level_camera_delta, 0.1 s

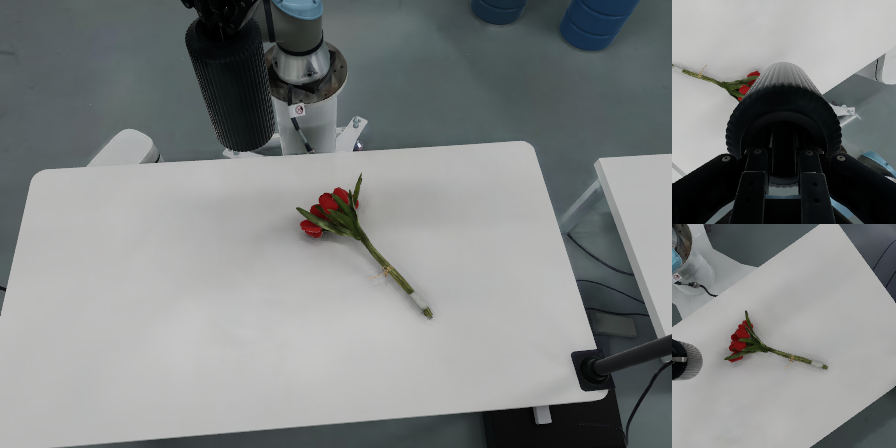R -140 453 494, 0 100 0, -85 0 52, 19. Camera 976, 1 90 44, 100 -1 0

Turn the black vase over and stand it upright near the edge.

R504565481500500500521
